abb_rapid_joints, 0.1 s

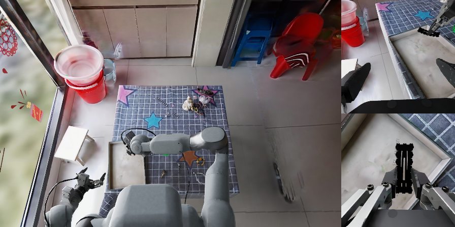R joints 21 80 -77 91 128 -34 47, 448 160 70, 24 24 -94, 70 -72 0, 26. L joints 118 -73 -71 -134 -25 28 35, 303 326 155, 79 -23 -57, -27 -96 2, 100. Camera 4 -39 1291, 50 -3 -87, -1 -100 2
T_ROB_R: MoveAbsJ [20.8,80.4,-77.1,90.9,128.1,-34.1,47.3], vmax, fine, tool0;
T_ROB_R: g_MoveTo 26.1;
T_ROB_L: MoveAbsJ [117.9,-72.9,-70.6,-134.4,-25.0,27.7,35.0], vmax, fine, tool0;
T_ROB_L: g_MoveTo 100.4;

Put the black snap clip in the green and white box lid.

T_ROB_R: MoveAbsJ [22.1,86.4,-78.7,85.0,128.6,-34.8,44.0], vmax, fine, tool0;
T_ROB_R: g_MoveTo 0.0;
